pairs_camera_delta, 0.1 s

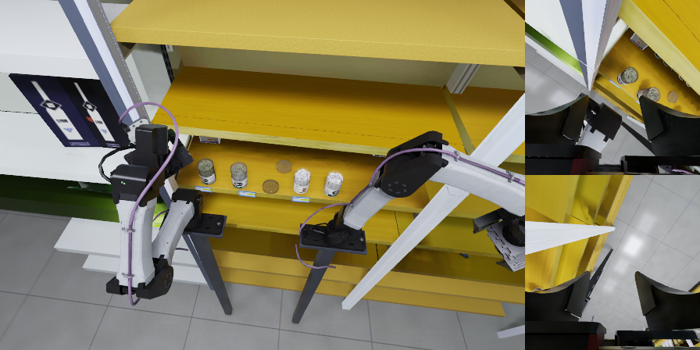R 581 178 710, 41 33 85, 32 82 -48, 78. L -264 -33 792, -24 -30 92, 85 -52 5, 87. Camera 841, 0 -62 -79

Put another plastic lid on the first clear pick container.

R: position x=+14 y=-2 z=-3 rotation rx=+1.8 ry=+1.9 rz=-0.4 | L: position x=+9 y=-5 z=+3 rotation rx=+2.3 ry=+3.3 rz=+2.1
